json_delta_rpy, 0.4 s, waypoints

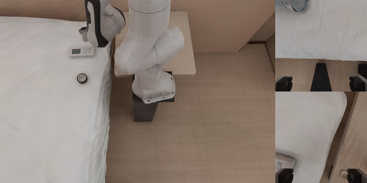R 227 -581 124, 7 -5 -100, -95 -31 -5, 74. L 320 331 361, -2 0 -100, 3 -100 0, 78. Camera 47 38 936, -1 -36 -93, -100 1 0

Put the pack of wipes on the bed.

{"right": {"position": {"x": -25.4, "y": -22.7, "z": -4.9}, "rotation": {"roll": -0.1, "pitch": -1.7, "yaw": -30.1}}}
